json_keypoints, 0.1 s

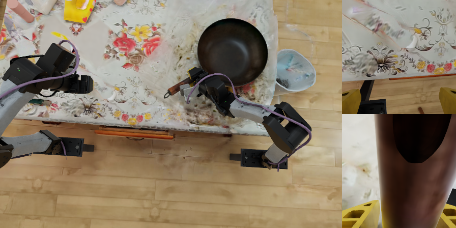R 341 -98 84, 63 61 -48, 47 20 86, 44. L 220 323 237, 19 -12 -97, -1 -99 12, 79. Camera -3 1 1036, 17 -3 -98, 6 -100 4
{"right": {"points": [265.6, -171.3, 141.9, 325.5, -104.2, 56.2, 355.9, -91.7, 111.4]}, "left": {"points": [196.7, 337.6, 353.6, 219.5, 274.0, 242.7, 220.1, 372.6, 230.8]}}

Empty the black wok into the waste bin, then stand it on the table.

{"right": {"points": [266.2, -174.1, 143.0, 315.5, -110.0, 40.0, 367.2, -91.8, 129.6]}, "left": {"points": [196.7, 337.5, 353.6, 219.6, 274.0, 242.6, 220.0, 372.9, 230.8]}}
